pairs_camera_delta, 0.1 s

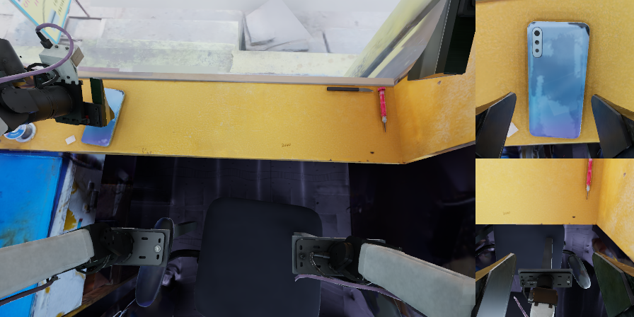R 274 -113 287, 0 -23 97, 100 3 1, 87. L -358 -118 556, 6 -36 93, 99 15 0, 87. Camera 557, -2 -22 -97

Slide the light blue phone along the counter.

L: position x=+1 y=-2 z=+1 rotation rx=+0.9 ry=+1.0 rz=+0.8
